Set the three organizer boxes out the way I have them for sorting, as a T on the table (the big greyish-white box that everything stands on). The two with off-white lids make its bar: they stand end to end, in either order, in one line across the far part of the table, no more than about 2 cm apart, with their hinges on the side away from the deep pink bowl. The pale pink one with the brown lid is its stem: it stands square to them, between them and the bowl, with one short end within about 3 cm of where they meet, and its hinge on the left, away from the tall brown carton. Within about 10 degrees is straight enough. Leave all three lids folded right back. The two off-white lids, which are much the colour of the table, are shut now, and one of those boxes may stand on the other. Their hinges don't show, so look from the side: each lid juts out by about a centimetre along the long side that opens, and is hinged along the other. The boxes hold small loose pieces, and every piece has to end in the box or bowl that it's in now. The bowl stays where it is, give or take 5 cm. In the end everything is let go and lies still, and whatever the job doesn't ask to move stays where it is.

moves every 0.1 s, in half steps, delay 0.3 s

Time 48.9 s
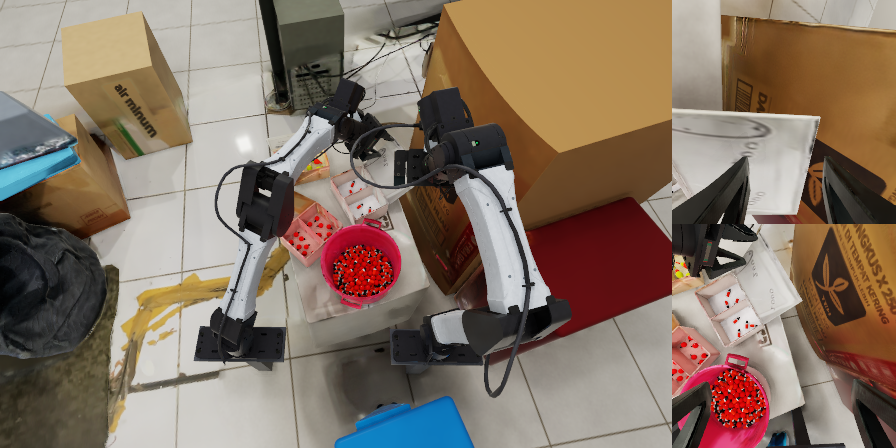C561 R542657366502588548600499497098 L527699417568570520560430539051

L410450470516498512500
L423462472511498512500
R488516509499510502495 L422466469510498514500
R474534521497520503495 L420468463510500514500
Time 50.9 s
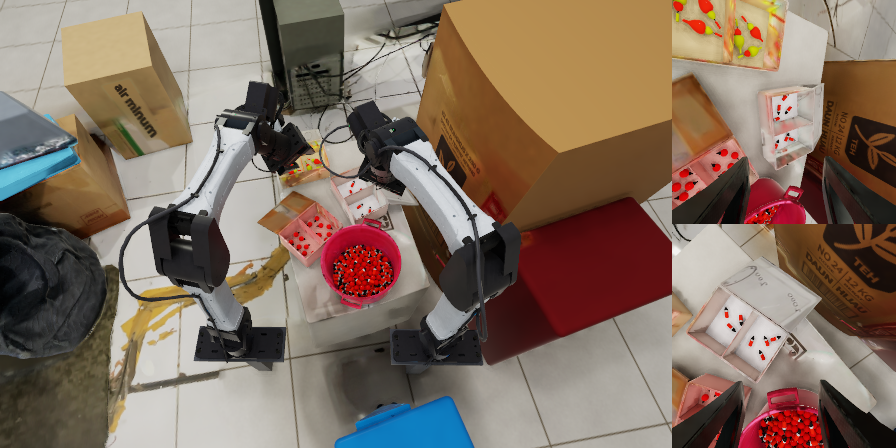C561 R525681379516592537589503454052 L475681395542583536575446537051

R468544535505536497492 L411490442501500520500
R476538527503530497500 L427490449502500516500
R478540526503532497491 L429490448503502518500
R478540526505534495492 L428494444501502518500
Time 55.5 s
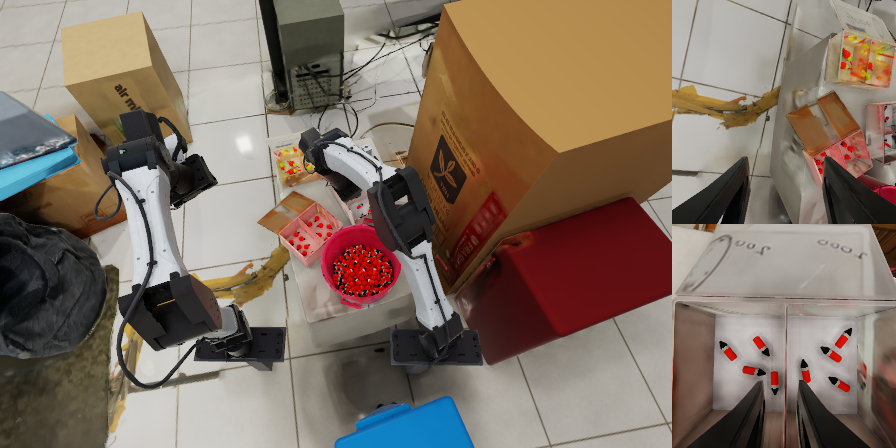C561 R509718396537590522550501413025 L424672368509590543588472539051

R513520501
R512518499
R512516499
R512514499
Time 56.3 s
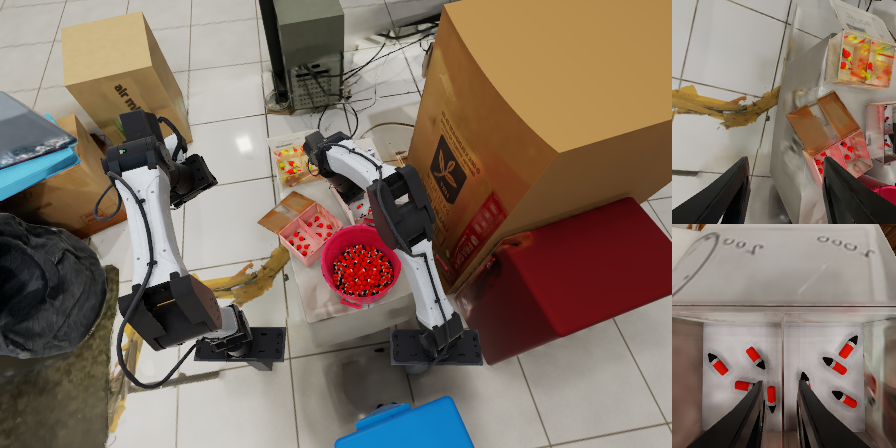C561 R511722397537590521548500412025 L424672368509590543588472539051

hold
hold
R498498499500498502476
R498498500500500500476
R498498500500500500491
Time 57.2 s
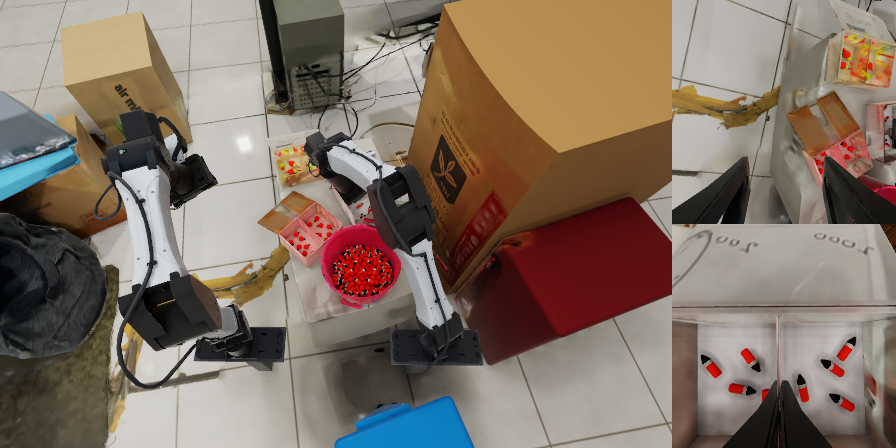C561 R512723396537591520548500412002 L424672368509590543588472539051

R498458500
R500458500
R502468501
R505480497
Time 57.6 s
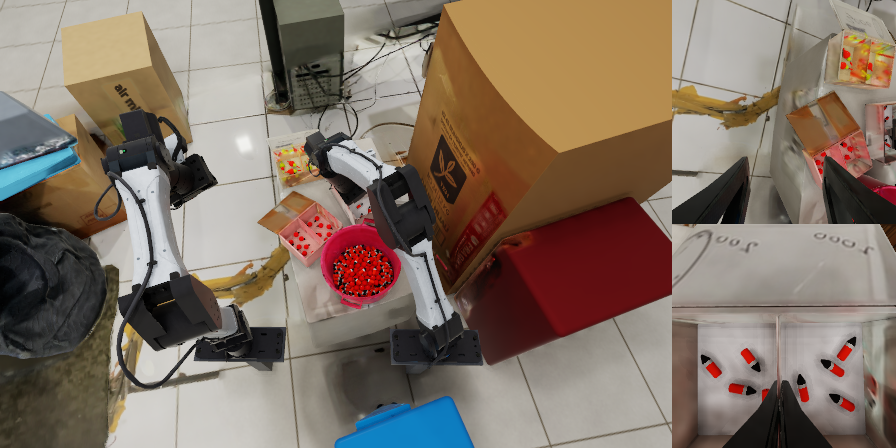C561 R511722396537591520548499412002 L424672368509590543588472539051

R506482499
R502482501
R503482503
R501484504
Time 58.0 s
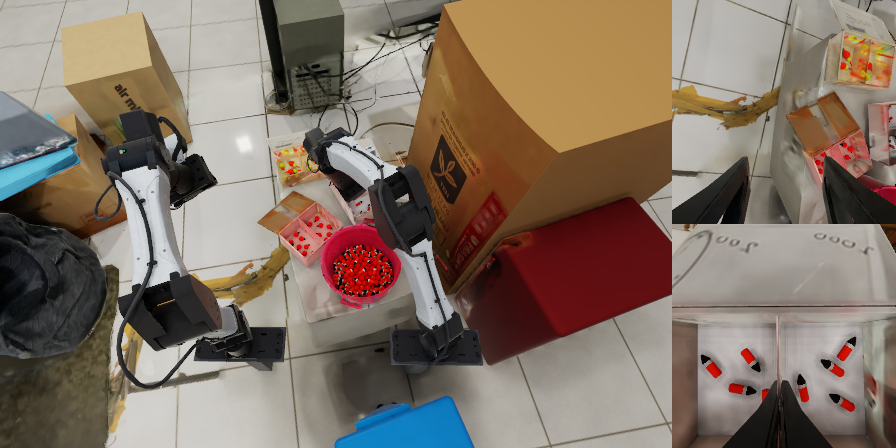C561 R511720396537591519548499412002 L424672368509590543588472539051

R503486503
R503490503
R503490503
R501490504
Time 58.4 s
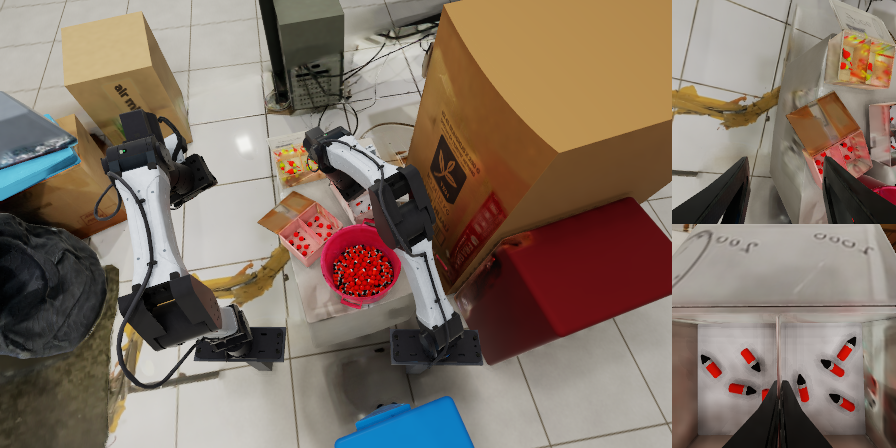C561 R511719396537591518548498412002 L424672368509590543588472539051

R501490504
R501490504
R503492503
R500492502
R500494502
R500494500
R500494502
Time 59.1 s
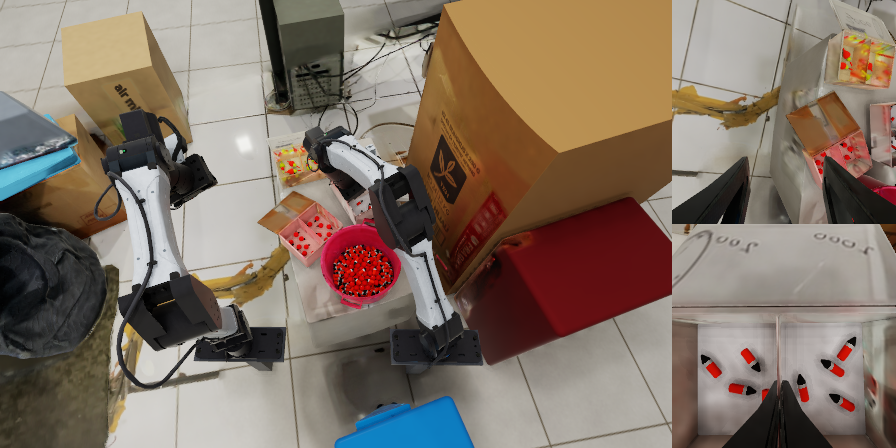C561 R511718396537591519548498412002 L424672368509590543588472539051

hold
hold
hold
hold
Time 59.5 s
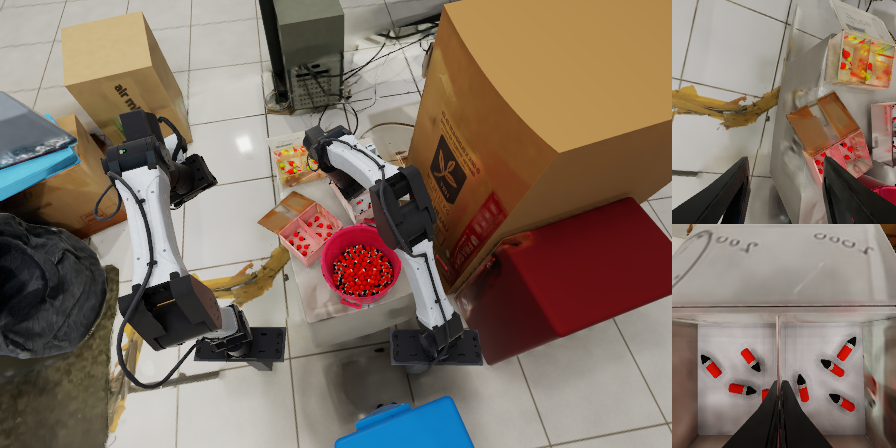C561 R511718396537591520548499412002 L424672368509590543588472539051

R503496512500484500498
R506488525500468500498
R509488537500456500498
R513492544500450500498
R514504546500446500498
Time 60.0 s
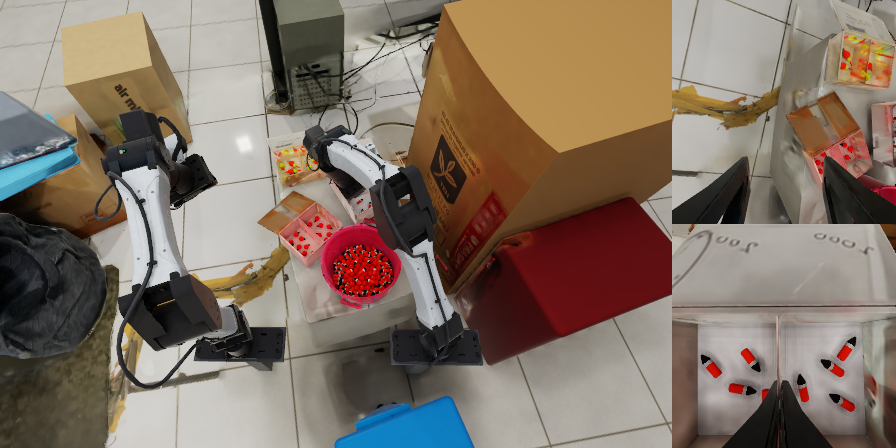C561 R511717397537591521551499414002 L424672368509590543588472539051

R510512547500444500498
R504514548500442502498
R499512552501440504498
R496508555501440506498
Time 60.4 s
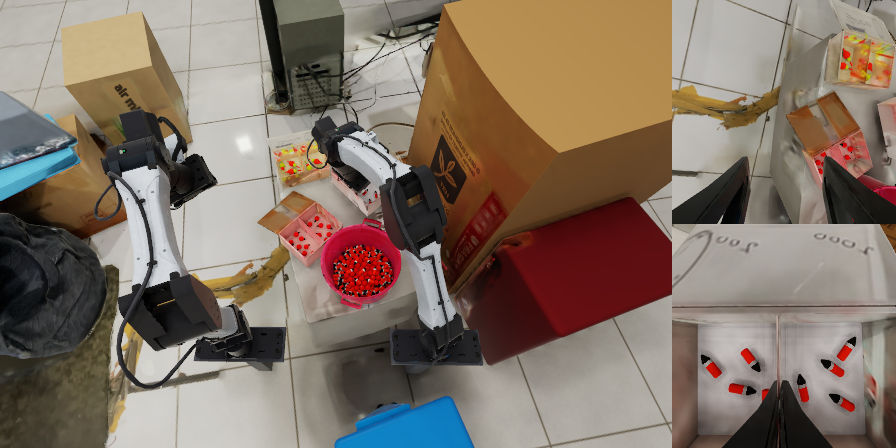C561 R515714402532590528569499427002 L424672368509590543588472539051

R494506557501440506498
R491506560502438508498
R489506561502438508498
R486506566502438508498
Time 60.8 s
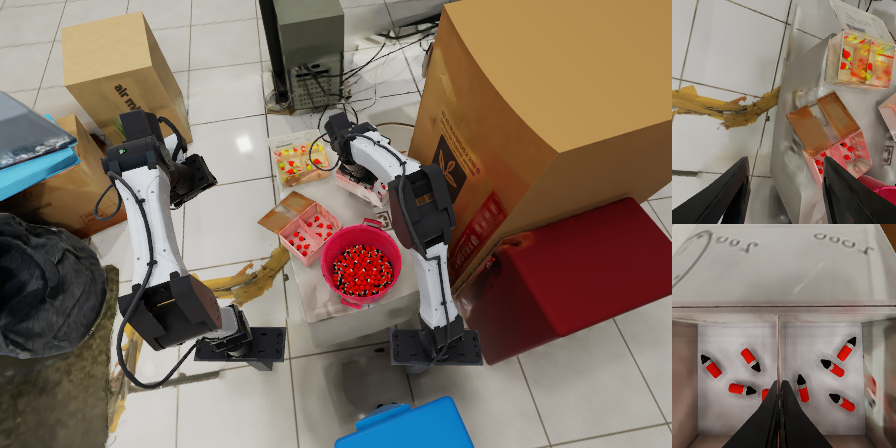C561 R518715408526590534585495447002 L424672369509590543588472539051

R481506569502438508498
R473506579502436510498
R466514585502436510498
R457532581500436508498
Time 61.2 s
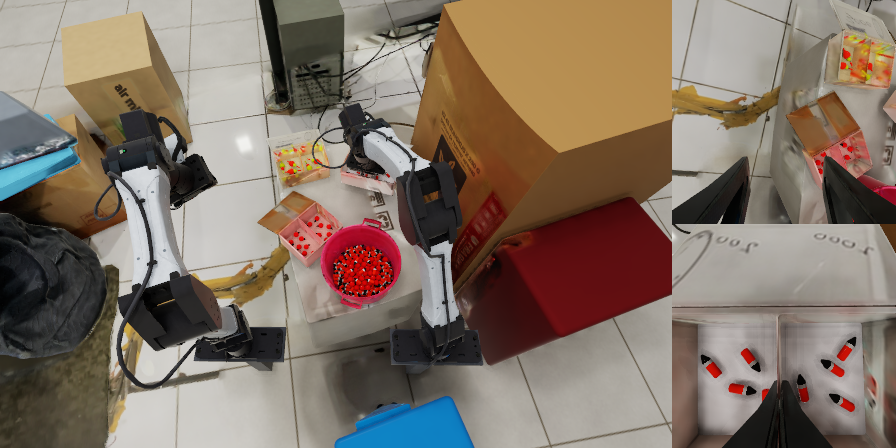C561 R520714415516591538596495471002 L424672369509590543588472539051

R449542573498436507498
R452542547496452507498
R449542536496458507498
R451544525494462508498
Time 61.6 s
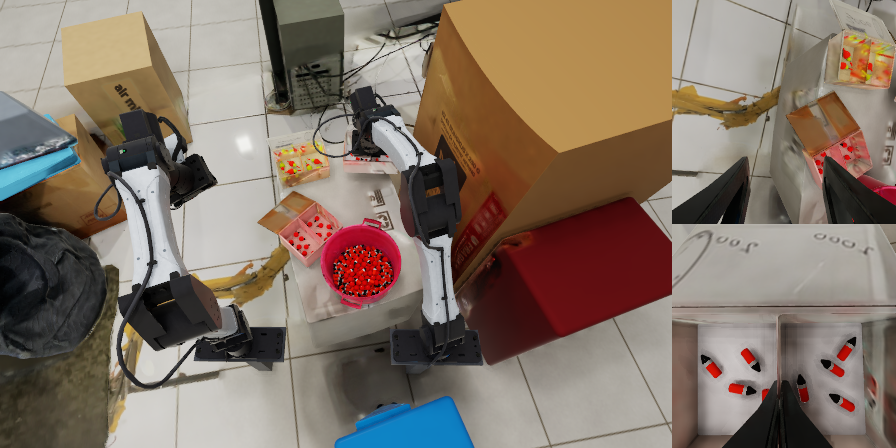C561 R519711427504590543600496498002 L424672369509590543588472539051

R448544530496464509498
R449548528496468509498
R457546519496476509498
R465546515496482509498
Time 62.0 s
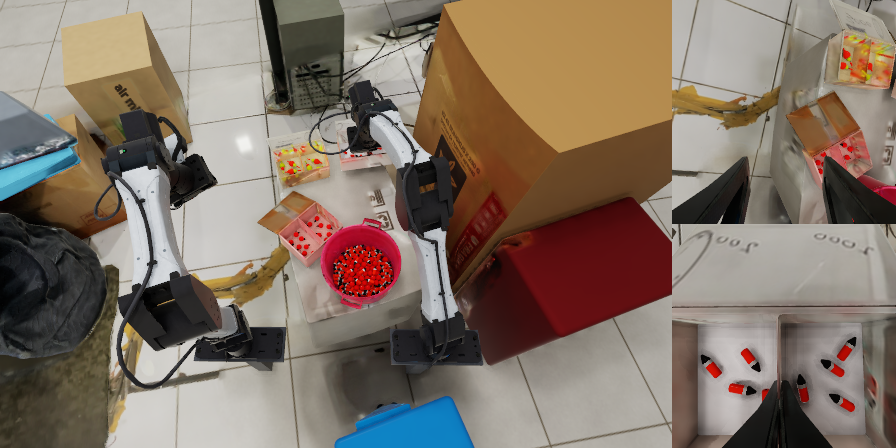C561 R514713432497591542599496516002 L424672369509590543588472539051

R468546512496486509498
R469548514499488511498
R469552514499490511498
R469554514499490511498
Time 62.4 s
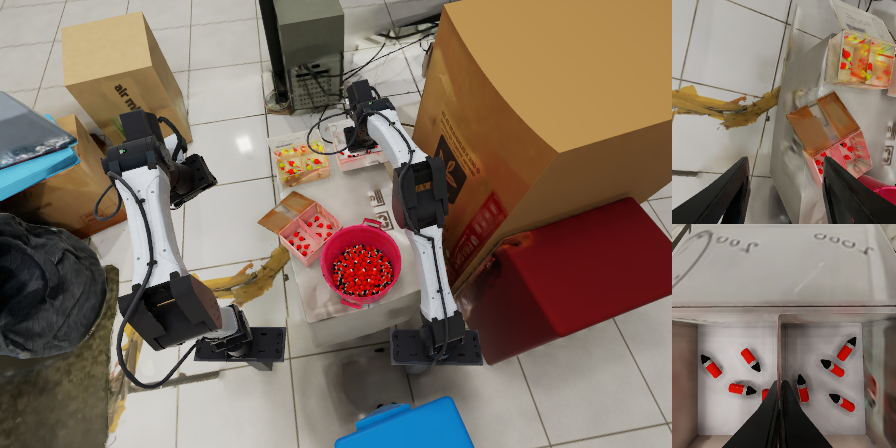C561 R512715434495591541597495524002 L424672369509590543588472539051

R469554514499490511498
R471554514499490511498
R472550511499492511498
R472546511499492513498
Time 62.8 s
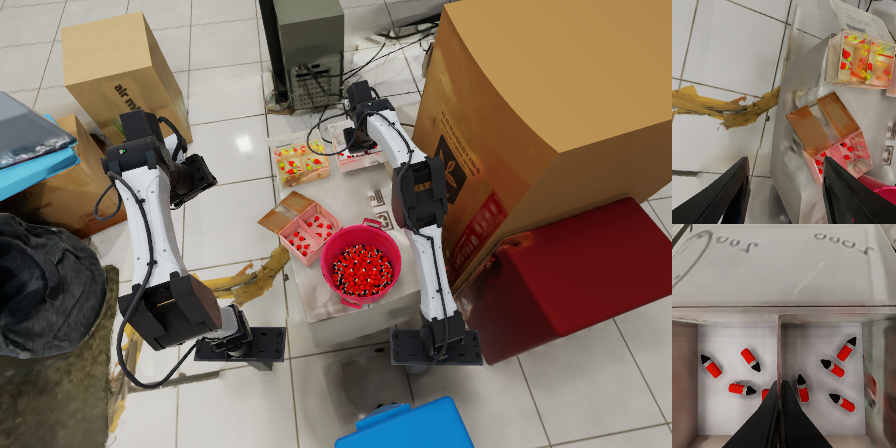C561 R512716434494591540596495526002 L424672369509590543588472539051

R472546511499492511498
R473546509497492511498
R477540508498494509498
R483526506498496507498
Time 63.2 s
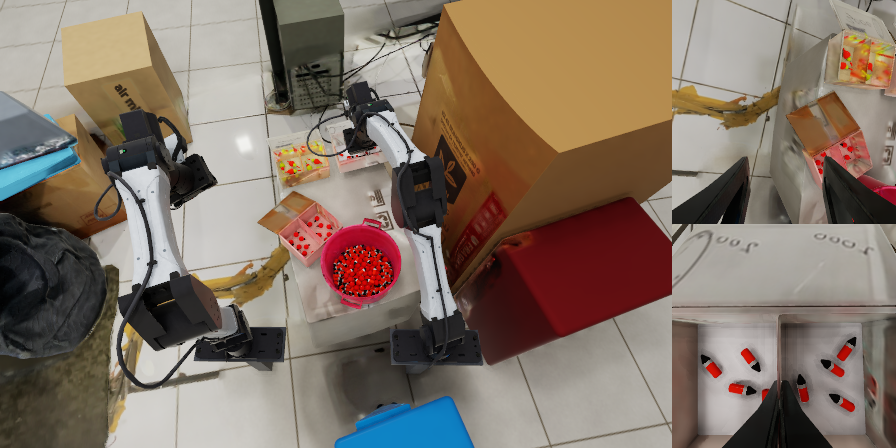C561 R511717434493591541596495527002 L424672369509590543588472539051

R489508505
R493500504
R496500501
hold
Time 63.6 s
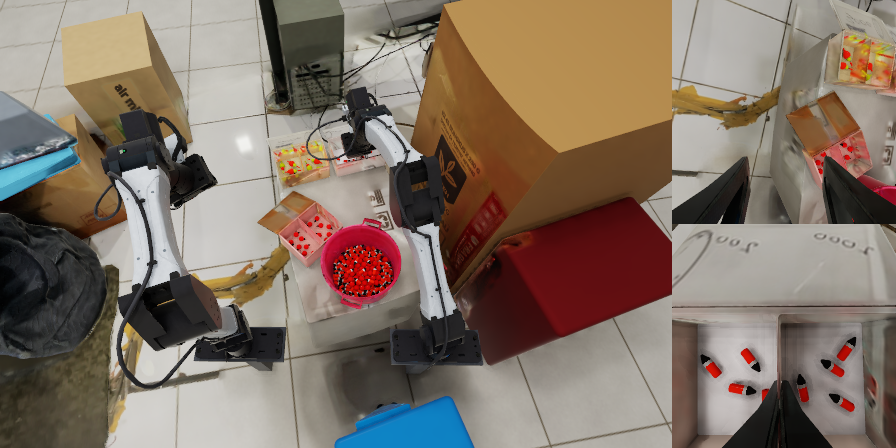C561 R509722435489591539596499529002 L424672369509590543588472539051

hold
R498498500500500500520
R498498500500500500520
R500498498500500500515
hold
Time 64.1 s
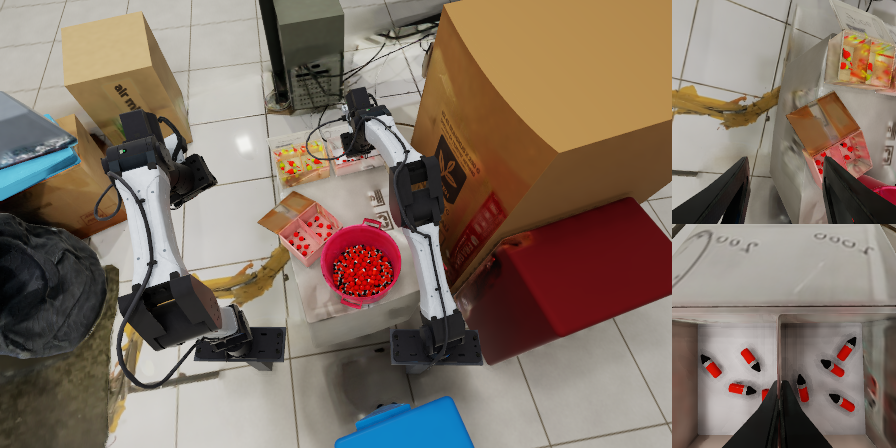C561 R509723435488591539596500530004 L424672369509590543588472539051

R501502498
R501502498
R504482491
R505462486
R507436480
R508410475
R495402456501496498500
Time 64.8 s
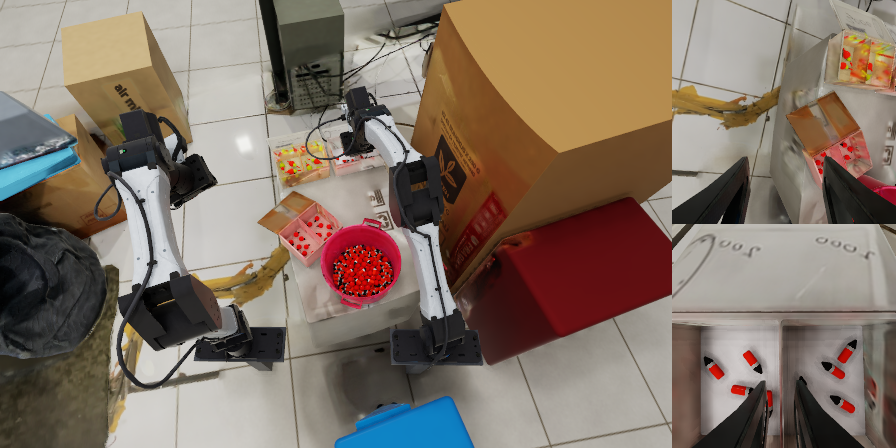C561 R508722436488591539595500530021 L424672369509590543588472539051

R483400434501490496500
R476412424499488494500
R471434412496486493500
R475458409494486491500
